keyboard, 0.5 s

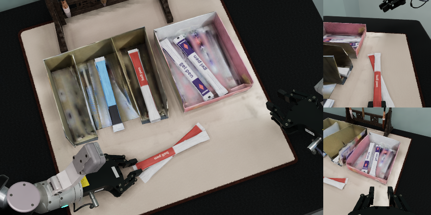R 230 878 317, -61 47 64, 72 -1 69, 28. L -57 980 203, 79 50 37, 45 -6 -89, 17. Camera 1000, 0 95 33, 100 0 0

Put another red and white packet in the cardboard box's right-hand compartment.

L> d4 r21 w3 i2 q4 l1 x5
